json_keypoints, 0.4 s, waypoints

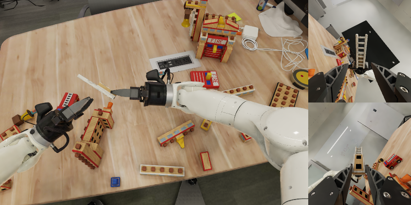R 525 -10 234, 22 97 14, 55 -1 -83, 31. L 521 78 230, 38 -90 23, -52 -1 86, 60. Camera 171 -46 744, 50 -12 -86, -24 -97 0
{"right": {"points": [499.0, -125.9, 217.8, 511.1, -9.8, 255.5, 539.3, -10.1, 213.1]}, "left": {"points": [474.8, 185.3, 202.5, 500.1, 77.6, 263.7, 541.5, 78.1, 195.4]}}

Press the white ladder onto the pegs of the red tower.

{"right": {"points": [495.6, -120.5, 211.0, 521.3, -6.6, 240.6, 531.7, -6.3, 223.5]}, "left": {"points": [474.8, 185.2, 202.6, 500.3, 77.4, 263.5, 541.3, 77.9, 195.8]}}
